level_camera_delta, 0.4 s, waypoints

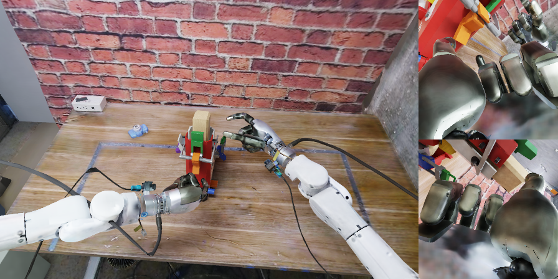R 59 599 597, -99 0 17, -17 -19 -97, 70, tips -9 -121 249, -6 -204 250, 12 -136 156, 36 -137 150, 50 -146 133. L -50 699 479, 17 22 96, 99 0 -17, 45, tips -45 144 230, -43 200 228, -16 150 130, 6 152 125, 21 163 111. Camera 880, 0 74 68, 100 0 0

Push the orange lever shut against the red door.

R500499500500500500503t500500500i500501500m500500500r500500500 L500508500504500499499t500499500i500500500m500500500r500500500
